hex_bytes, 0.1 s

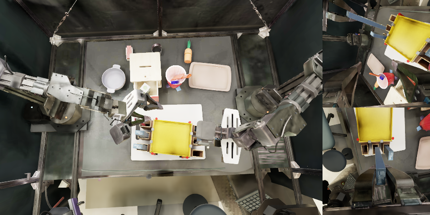R 177 616 55, -24 97 5, 11 -2 99, 12. L -23 598 132, 82 57 -9, -56 75 -34, 65. Camera 925, 0 97 25, 100 0 0

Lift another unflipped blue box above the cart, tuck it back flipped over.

7FB802829800800800FFF8047FB7FC7FF7FE55D01A
